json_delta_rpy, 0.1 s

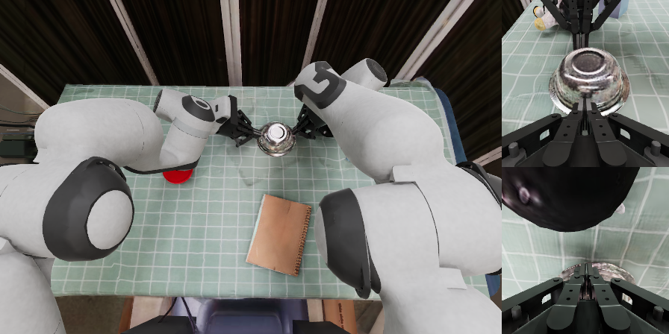R 673 -160 28, 1 42 -91, -100 -7 -4, 2. L 656 -23 31, 7 -78 -62, -100 -8 -2, 1. Camera 226 -18 826, 37 1 -93, 3 -100 0

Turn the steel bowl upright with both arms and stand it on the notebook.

{"right": {"position": {"x": -9.0, "y": 6.1, "z": 0.1}, "rotation": {"roll": 0.1, "pitch": 0.1, "yaw": -1.2}, "grip": 0.00}, "left": {"position": {"x": -5.7, "y": 5.7, "z": -0.1}, "rotation": {"roll": 0.0, "pitch": 0.0, "yaw": -1.4}, "grip": 0.00}}
